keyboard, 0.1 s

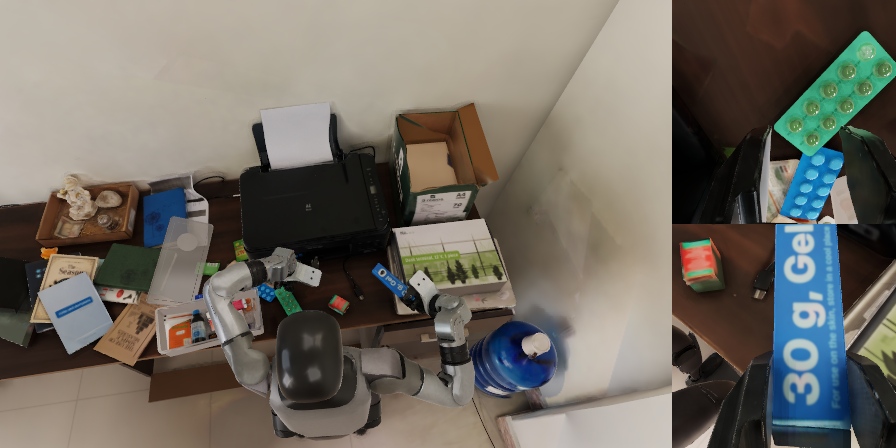R 187 982 381, -51 71 49, 70 1 72, 31. L -131 1043 437, 3 100 0, -26 0 -96, 33. Camera 1131, 0 85 52, 100 0 0

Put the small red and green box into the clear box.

R> x31 L> d26 f1 s9 k1 e3 l2 x1
